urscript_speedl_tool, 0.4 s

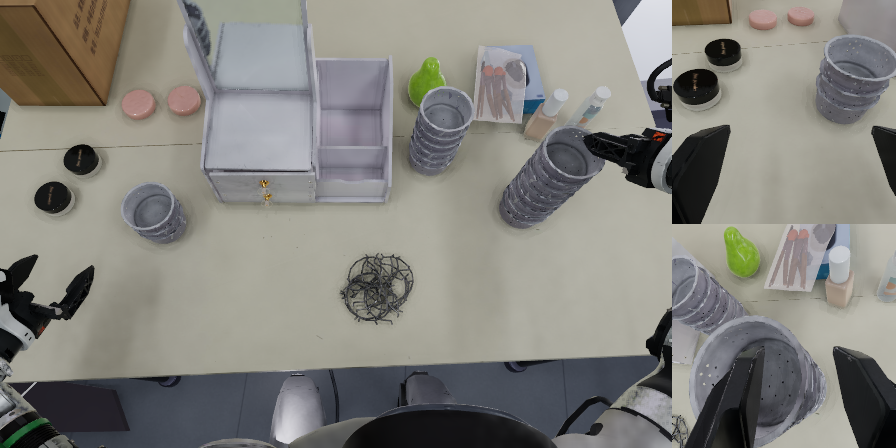R 335 498 307, -29 65 70, 95 29 13, 39. L -367 589 170, 21 39 90, 98 -6 -20, 80. Camera 694, 0 93 37, 100 0 0

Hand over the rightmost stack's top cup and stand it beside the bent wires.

speedl(in_tool([-0.017, 0.001, 0.025, 0.00, 0.00, 0.00]), a=5) # right
rq_move(132) # right
speedl(in_tool([0.000, 0.000, 0.000, 0.00, 0.00, 0.00]), a=5) # left
rq_move(0) # left
